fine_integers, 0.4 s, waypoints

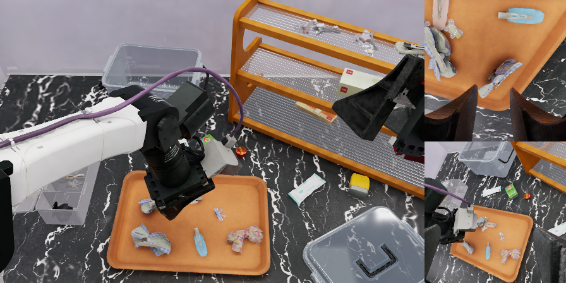R 261 -205 362, 88 43 -21, 28 -82 -49, 92. L 268 73 105, 6 -21 -98, -93 -38 3, 31. Camera -115 -3 734, 65 0 -76, 1 -100 0
26145,-20497,36179,-20712,798,-14705,9220,26801,7306,10469,24818,-16673,2453,3064

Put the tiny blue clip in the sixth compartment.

26116,-20469,36202,-20692,777,-14717,9220,28198,4459,10927,29075,-9495,2642,3032
